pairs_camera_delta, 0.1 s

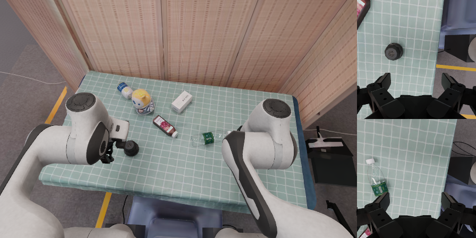R 243 129 784, -2 48 88, -1 88 -48, 85. L -254 115 772, -4 48 87, -6 87 -48, 85. Camera 1041, 2 -48 -88

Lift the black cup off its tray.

R: position x=-2 y=-6 z=+5 rotation rx=+1.0 ry=-1.1 rz=-0.4 | L: position x=+0 y=-1 z=+9
